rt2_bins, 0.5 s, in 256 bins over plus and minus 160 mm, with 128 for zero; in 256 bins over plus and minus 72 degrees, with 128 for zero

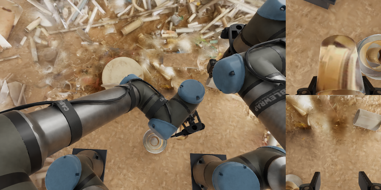R 381 -275 350, 0 0 -100, 4 -100 0, 61. L 208 -137 184, -17 -5 -98, -37 93 1, 66. Camera 82 7 906, 34 4 -94, 4 -100 -2

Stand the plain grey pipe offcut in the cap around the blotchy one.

0 128 128 128 128 128 128 77 100 166 138 150 77 103 179
